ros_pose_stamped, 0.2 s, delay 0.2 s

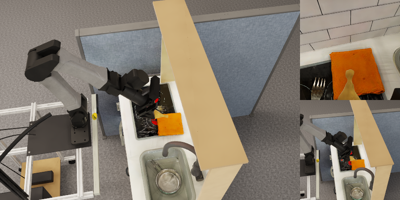R 304 -31 124, 71 -17 -68, -24 -97 0, 39. Camera 189 -686 1124, 9 58 -81, 99 -17 -1
pose: {position: {x: 0.3035, y: -0.0310, z: 0.1241}, orientation: {x: 0.910, y: -0.109, z: 0.397, w: 0.048}}
gripper: {position: 0.0386}

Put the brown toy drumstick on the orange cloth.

pose: {position: {x: 0.3170, y: -0.0488, z: 0.1306}, orientation: {x: 0.907, y: -0.095, z: 0.407, w: 0.043}}
gripper: {position: 0.0279}
